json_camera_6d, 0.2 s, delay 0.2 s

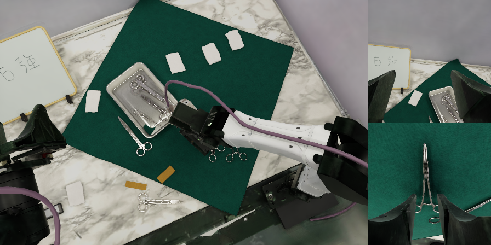R 69 62 756, -11 11 99, 67 -72 16, 34. L -287 -3 413, -33 -94 9, 93 -34 -16, 88. Camera 774, 0 -22 -97
{"right": {"position": [0.069, 0.062, 0.756], "rotation": [-0.733, -0.681, -0.004, 0.672, -0.724, 0.158], "gripper": 0.034}, "left": {"position": [-0.287, -0.003, 0.413], "rotation": [-0.184, -0.030, -0.982, 0.926, -0.342, -0.163], "gripper": 0.088}}

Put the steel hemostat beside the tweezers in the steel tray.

{"right": {"position": [0.068, 0.063, 0.766], "rotation": [-0.733, -0.681, -0.008, 0.671, -0.724, 0.160], "gripper": 0.034}, "left": {"position": [-0.287, -0.003, 0.413], "rotation": [-0.184, -0.029, -0.983, 0.926, -0.341, -0.163], "gripper": 0.088}}
